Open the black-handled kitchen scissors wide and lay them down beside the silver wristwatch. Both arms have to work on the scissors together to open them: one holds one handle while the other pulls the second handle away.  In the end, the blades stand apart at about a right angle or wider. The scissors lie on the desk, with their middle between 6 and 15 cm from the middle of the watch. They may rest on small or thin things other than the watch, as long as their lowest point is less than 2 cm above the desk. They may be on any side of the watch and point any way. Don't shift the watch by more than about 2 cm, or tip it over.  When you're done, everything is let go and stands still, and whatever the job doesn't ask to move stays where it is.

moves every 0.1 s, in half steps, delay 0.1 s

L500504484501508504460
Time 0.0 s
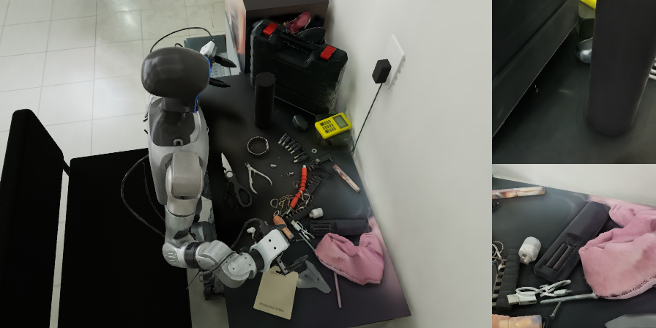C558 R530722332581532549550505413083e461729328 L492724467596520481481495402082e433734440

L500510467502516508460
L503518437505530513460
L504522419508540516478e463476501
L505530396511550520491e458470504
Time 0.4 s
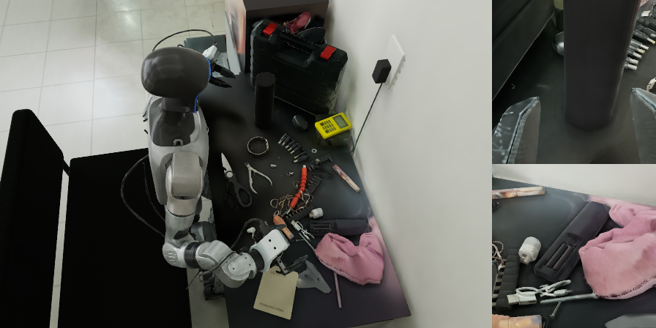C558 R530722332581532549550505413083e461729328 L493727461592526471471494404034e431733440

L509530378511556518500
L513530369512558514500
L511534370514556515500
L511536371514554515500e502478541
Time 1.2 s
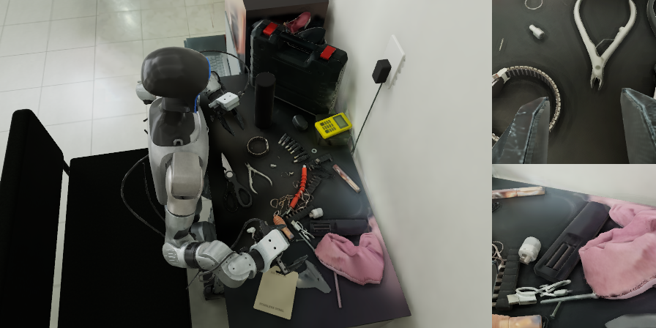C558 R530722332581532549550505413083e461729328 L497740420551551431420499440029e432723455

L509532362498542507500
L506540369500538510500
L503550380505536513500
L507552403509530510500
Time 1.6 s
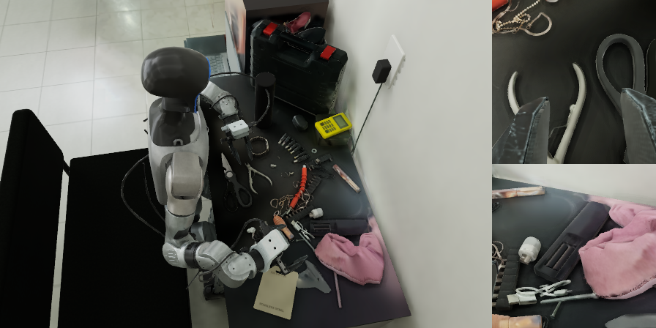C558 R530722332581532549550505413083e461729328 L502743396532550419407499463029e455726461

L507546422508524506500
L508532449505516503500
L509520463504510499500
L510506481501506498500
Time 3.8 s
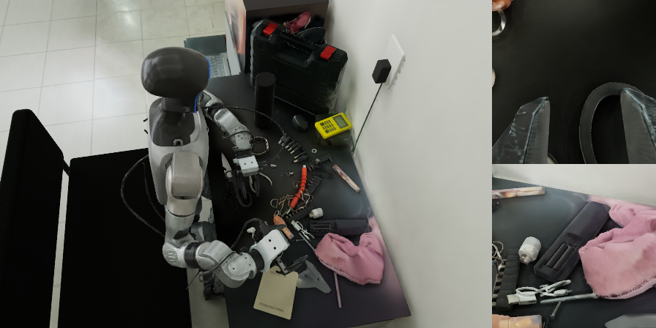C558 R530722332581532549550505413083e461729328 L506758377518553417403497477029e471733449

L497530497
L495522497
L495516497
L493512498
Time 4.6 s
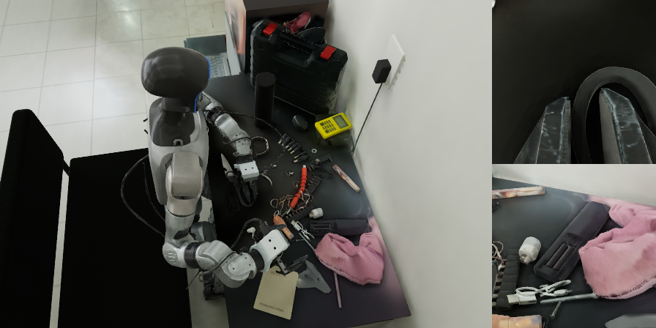C558 R530722332581532549550505413083e461729328 L506763377518553417403498477010e470734448

L494506500500500502490
L494504501500500502490
L496504501
L496504501
L496504501
L496504501
L496504501
L496504501
L498504500
hold
L498504500
R495504512497492505460 L499490502
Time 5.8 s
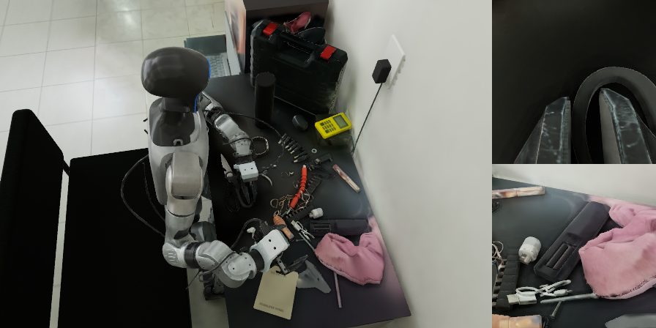C558 R530722332581532549550505413083e461729328 L506763376518553417403498477010e469734448

R491510523494484508460 L499476502
R482518544487470514460 L500448502
R477524557482462517479 L507420496
R470528569478452518492 L531418482495512497490
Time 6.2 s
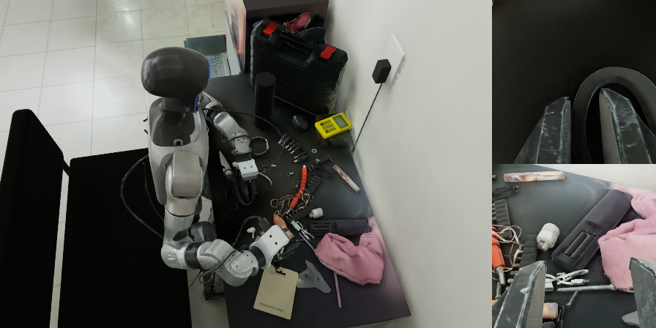C558 R528724336573539556559505420034e461727326 L505759377518555419403497476010e472734448

R468532576476446518500 L550432469498522499490
R464534579475442516500 L575462461498528500490
R462536578475440515500 L582486457499530502490
R463534575476440510500e524466471 L586498456496532501490
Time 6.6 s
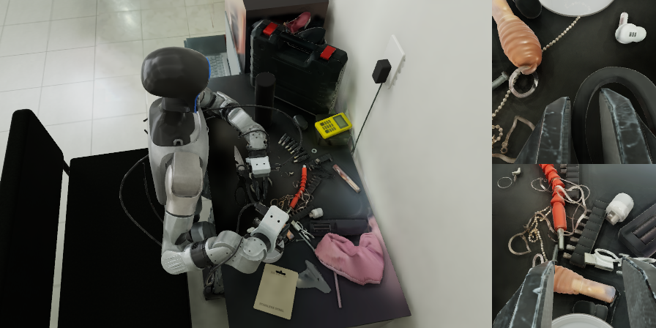C558 R523730349547555569582503443029e463722321 L514749371507554416400498490010e485729442

R463534573477440506500e530466472 L586498458498532499490
R467528564484448504500 L580498466500526498490
R471520559490456502500 L570496474500522498490
R481514540494468500500 L552496485498514499490
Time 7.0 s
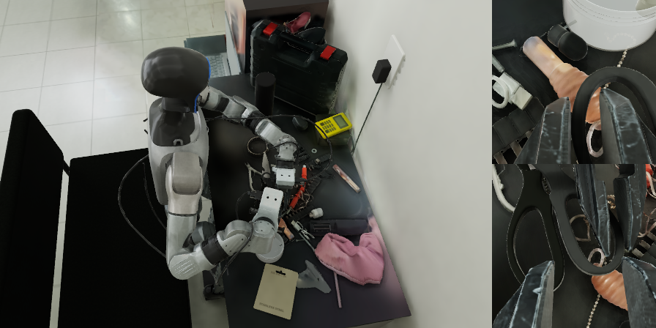C558 R517735360519566572596501473029e467717316 L527750363490554416401496510010e497721431

R486510526494478500500 L541492492497510497490
R495506512496488499500e511486493 L526488496497506497490
R501500504498496499500e506486492 L518484498497502495490
R502496501 L512482499
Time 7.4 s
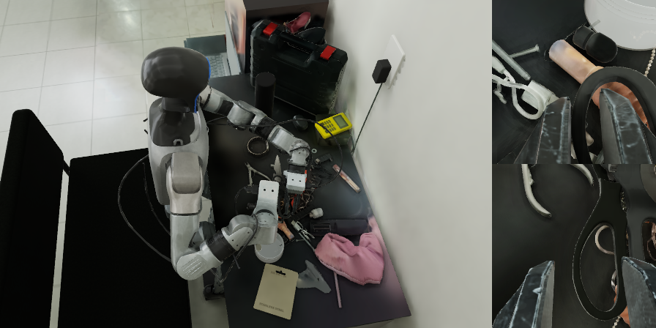C558 R515737365509569571599501486029e471716316 L532751362485554418401495515010e500716423

R502496501 L509478496497500495490
R504496499 L509478496497502495490
R504496499 L509480494495502495490
R504496499 L508486498
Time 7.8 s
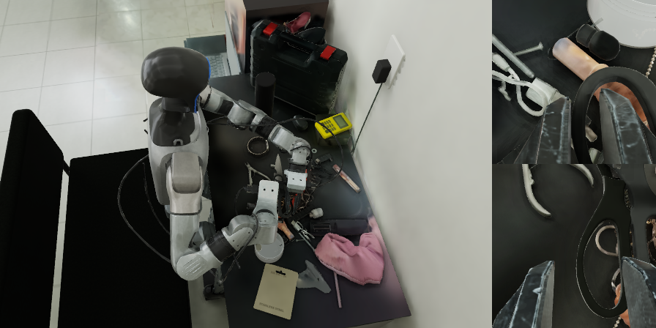C558 R515737365509569572599501486029e471715315 L532751362485555418401496515010e500716423

R504496499 L503490497
R502496500 L501492498
L501494498
hold
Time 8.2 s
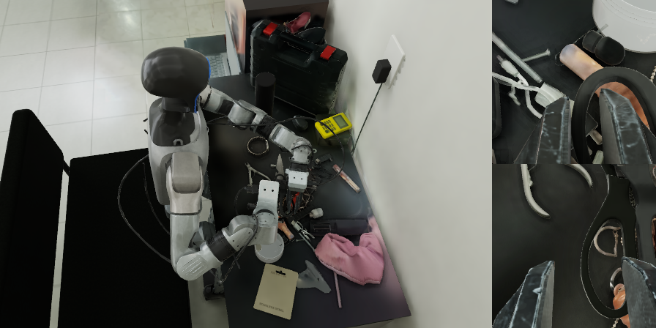C558 R515737365510569572599501486029e471715315 L533749362486553417401498516010e501715423

hold
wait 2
R501506504
R502510508500498498500
R500520516
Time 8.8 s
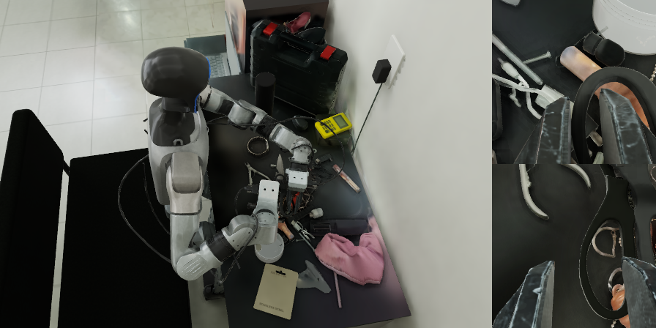C558 R515737365510569572599500486029e471715315 L533749362486553417401498516010e501715423

R501528520498498499500
R503538520
R502542518
R501542512
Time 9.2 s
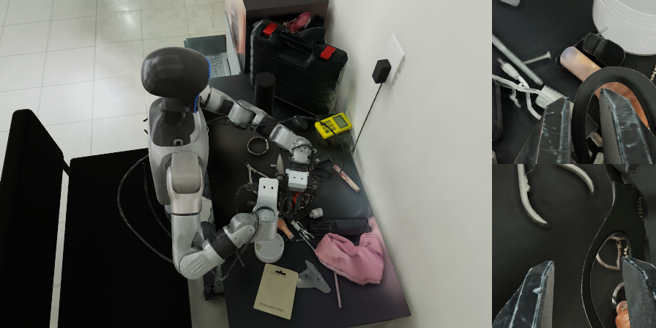C558 R515741369510569572599500487029e472717317 L533749362485553417401498516010e501715423

R502536508
R501528504
R500522502
R499512502498498499471
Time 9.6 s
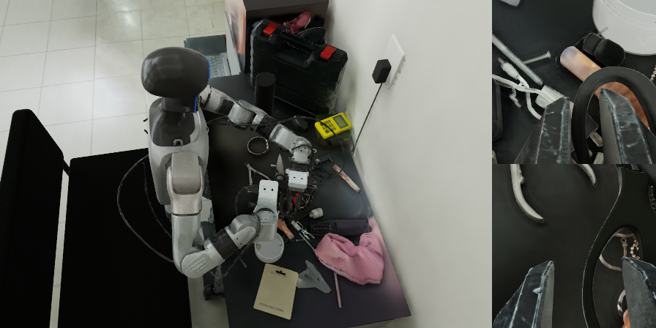C558 R516746370510569572599500487029e471719318 L533749362485553417401498516010e501715423

R498508500498498499471
R498504500500498498486
R494504501500498500494
R495504503500498500494
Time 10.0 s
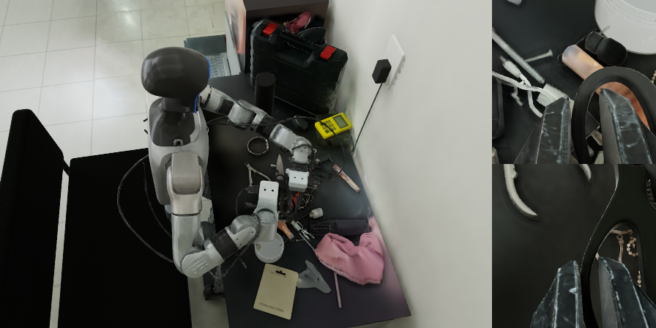C558 R516747370511569571599498486007e471719318 L534749362486553416401498515010e501715423

R495502503500498500494
R497502503
R496502501
R496502501
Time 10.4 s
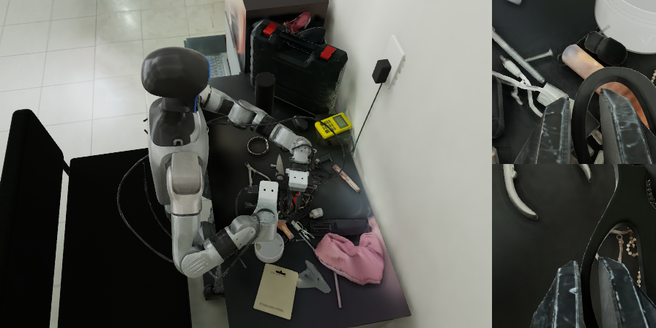C558 R516747370511569571599498486007e471719318 L534749362486553417401498515010e501715423

R496502501
R496502501
R496500501
hold
R501500504 L511498501500492500490
R505502505500502502494 L522500505500484500490
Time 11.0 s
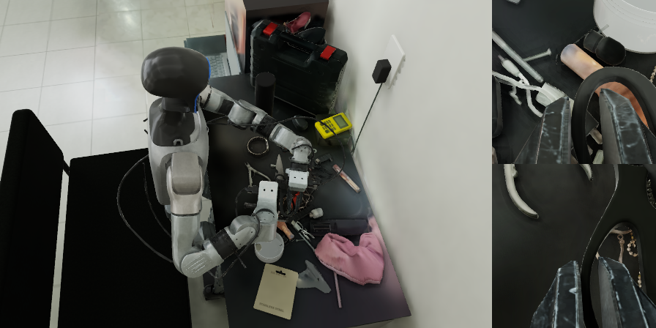C558 R516748370511569571599498487007e471720318 L534749362486553417401497515010e501715423

R510502508500506502494 L542500512500472500490
R515502509500508502494 L560498518500460498490
R519500512500508502494 L573498527498450499490
R520500514500510502494 L578498532498444499490
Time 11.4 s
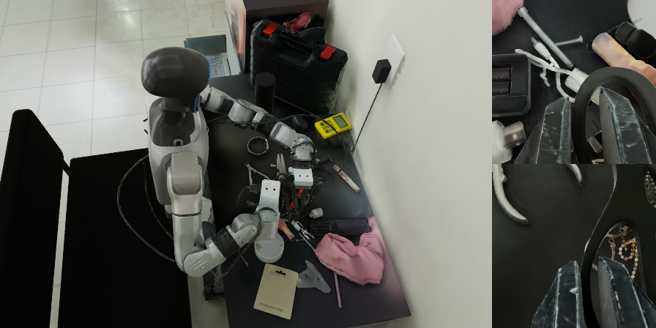C558 R518748371513569571599498484007e472720319 L538750364495554416400497504010e501715424

R520500514500510502494 L580500538500442500490
R522500513500510500494 L579500542500442500490
R520500516500508500494 L574500548500442500490
R520500516500508500494 L571500552500442498490
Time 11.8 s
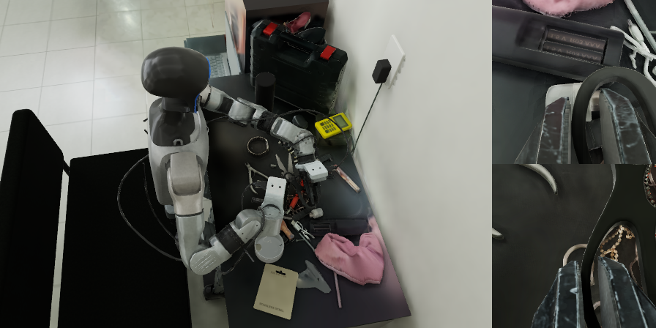C558 R522748373518570569597498477007e476722321 L552750370525554420405497468010e500716426

R521500517502508501495 L567500555500442498490
R521500517502510501495 L564500556501444498490
R521500517502510501495 L560500559502442500490
R521498517500508500495 L554500561502444500490
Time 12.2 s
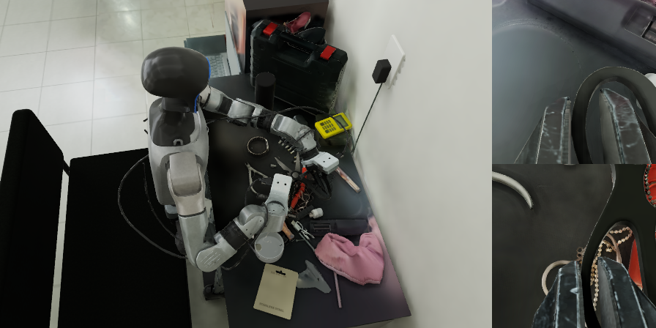C558 R526748375522570568596498471007e479723323 L563750378550554432421497439010e500717427

R519498518500508500495 L549500564502444500490
R519498518502508500495 L545500565501444498490
R519500518502508501495 L539500565501444498491
R519498520502506501495 L537498565501446498490
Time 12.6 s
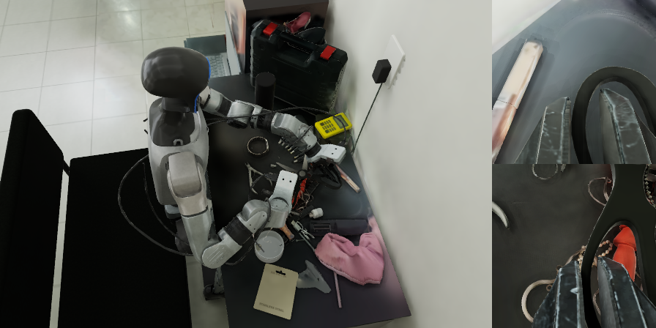C558 R530749377527570566594497465006e482725325 L570750387567555449441497419010e499718426

R517498518502506501495 L529498559501454498490
R512498516 L523498550502460500490
R507498513502502501495 L516500537502472500490
R505498511 L511500528504478499491
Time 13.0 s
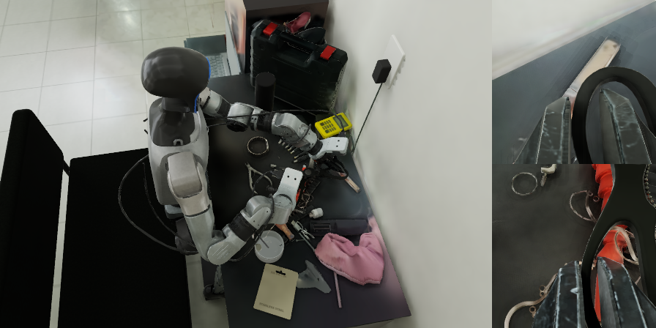C558 R534749379530570565592497460006e484726328 L576750396579554472468496405010e499719424

R500496510 L509496518505488497490
R500496508 L506496515505494497491
R498494509 L504496509505498497491
R498494509 L504494509505498497491
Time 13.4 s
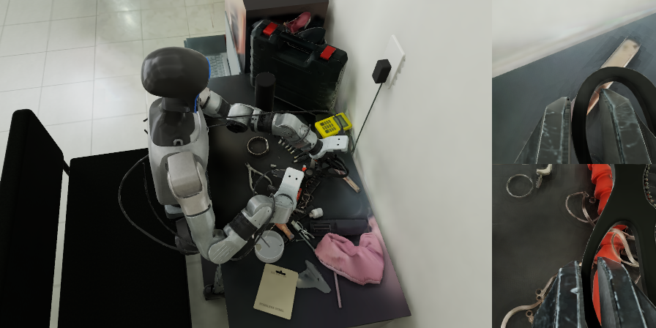C558 R534749379531570564591498459006e485726329 L576751398580555476474496403010e499719423

R498494509 L504494509505498497491
R498496509 L504496509505498497490
R498496507 L504496507
R497496505 L503496505
R497496505 L503498503
R497496505500498500518 L503496503
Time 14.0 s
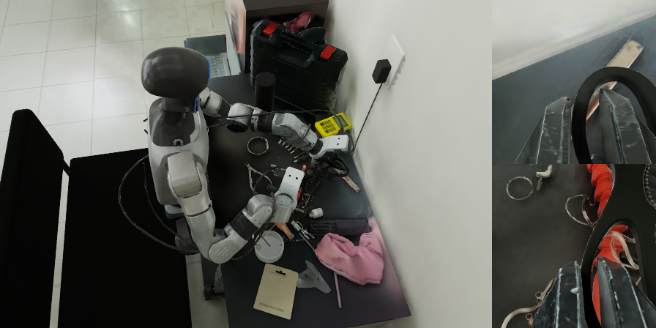C558 R534749380531570565591498459006e485726329 L576751398580555477475497403010e499719423

R497496505500498500518 L503496503
R504498499500502498512
R512498491499506496500 L499504502
R511498493499506496500 L499504502
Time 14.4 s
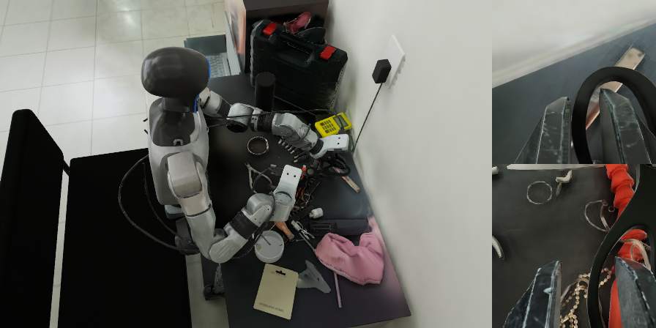C558 R533749381527570567593500463023e485726329 L577750398581553478475497403010e499719423

R507500494
R503502495 L499504502
R501488496
R499472496
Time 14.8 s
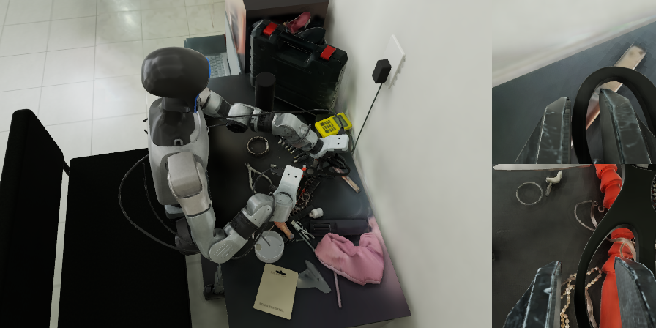C558 R534748381529569566592498461023e485726329 L577750399581554478475498403010e499719423

R495452487
R489438480
R487438472
R485444473
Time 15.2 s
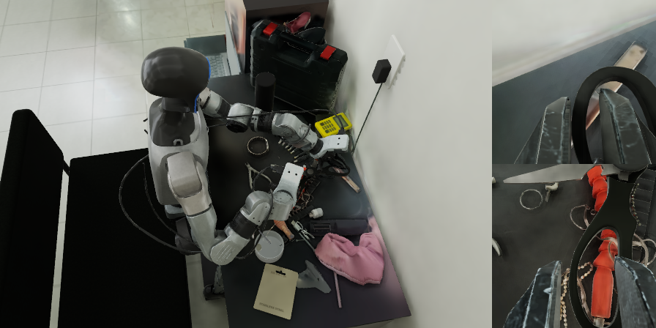C558 R533740378530570565592498460023e487723327 L577750399581554478475498403010e498719424

R488460478 L485500500500504500491
R492470484 L468500498500508500491
R496484491 L444498491500514498491
R499492496 L426496485498520499491
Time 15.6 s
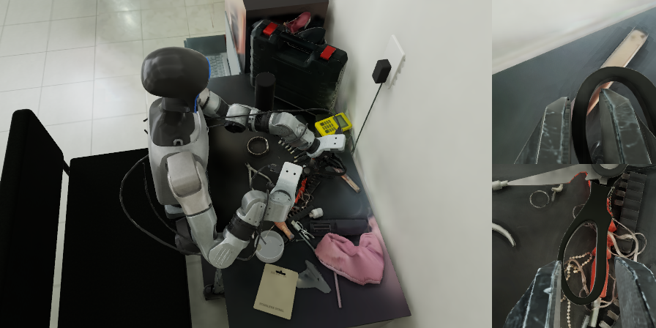C558 R531734374530569566592498460023e487720324 L573751400580555477473499404010e496723426

L409492484498526499491
L400490480498530499491
L393490477496532499491
L391492476496532499491
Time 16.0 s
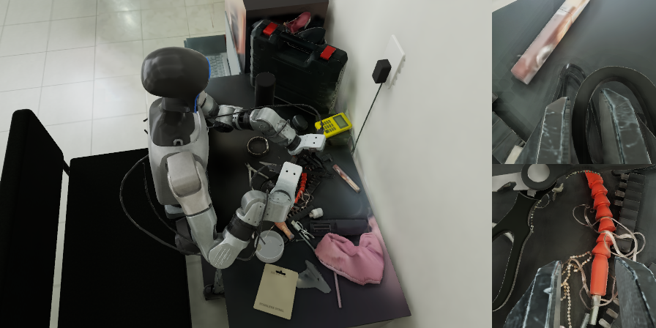C558 R531733374530569566592498460023e488720324 L558751399577555467460500408010e486731432

L396504479496528499491
L402518481496526501491
L436534485496518501491
L470542487496510499491
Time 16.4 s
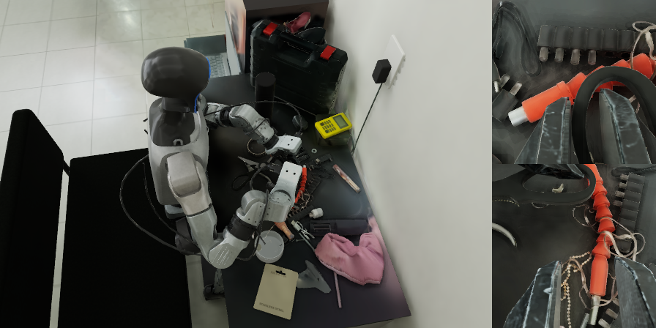C558 R531733374530569566592498460023e488720324 L542753398571555456447500415010e477736438

L491538490
L496538501
L495528503
Re500490492 L495522503
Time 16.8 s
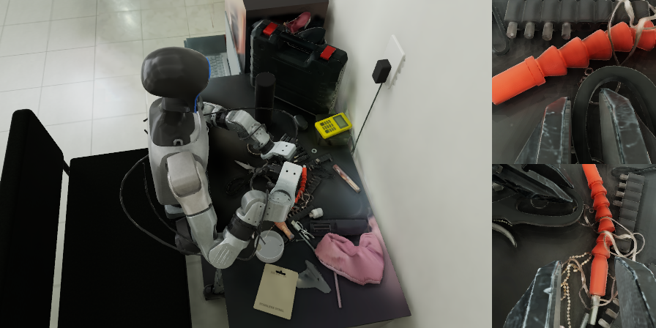C558 R531733374530569566592498460023e488720324 L539759396569553452443499418010e472737440

Re500490492 L495516503
L495514503
L493514506499496504491
L493514506499496504491
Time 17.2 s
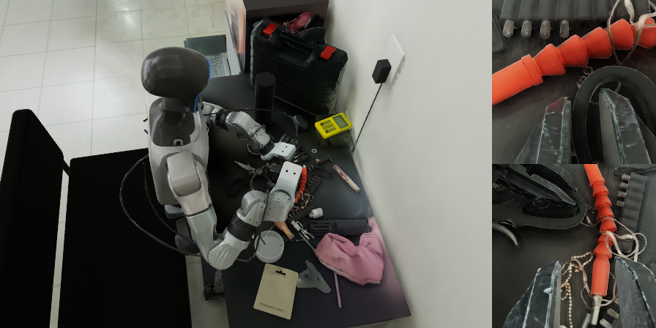C558 R531733374529569566592499461023e488719323 L539760395569552451442499418010e471737441

L493514506499496504491
L493514506499496504491
L493512506
L495508505
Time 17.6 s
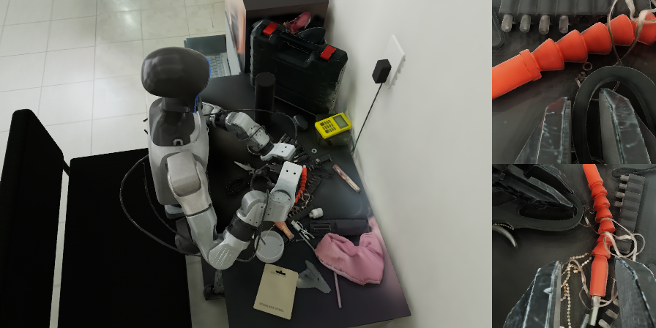C558 R531733374530569566592498460023e488719323 L539760396570552451443499418010e471738440

L497508503
L497506503
L497506503
L496506501501500504514
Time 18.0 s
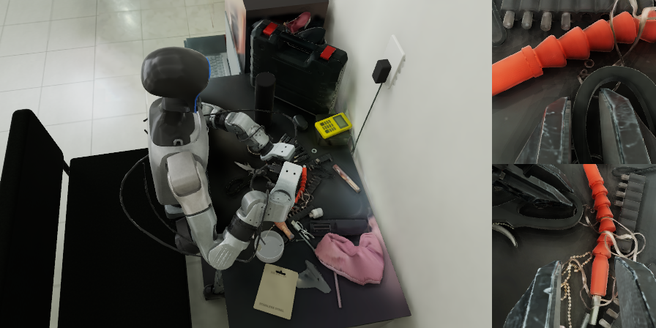C558 R531733374530569566592498460023e488719323 L539761396570552451444498417010e470738440

L498504500500500502514
L500500500500500500510
L501496498
L501496498
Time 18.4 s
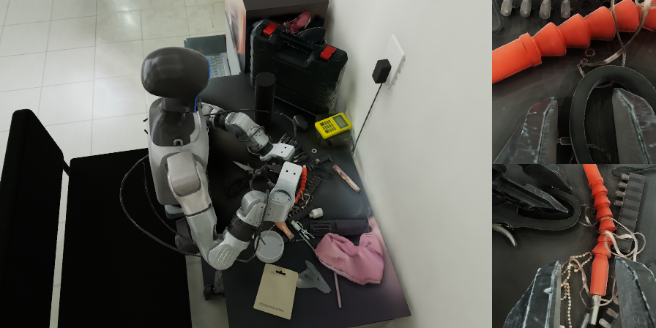C558 R531733374530569566592498460023e488719323 L538762396569554452444498417022e470738440

L501496498
L501496498
L500484500
L498470500
L489448507
L482434511
